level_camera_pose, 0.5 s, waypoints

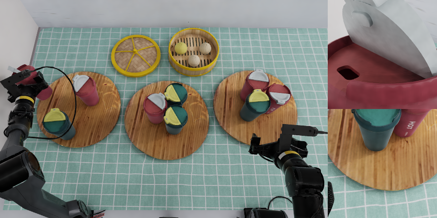R 322 747 217, 11 74 66, 99 -5 -11, 99. L -510 813 470, -26 38 89, 91 -21 35, 78. Camera 969, -1 92 39, 100 1 0
R580687304511574566599495489099 L373703368474538589591479535078

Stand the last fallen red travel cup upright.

R580687304511574566599495489100 L378705372496517598600502503066
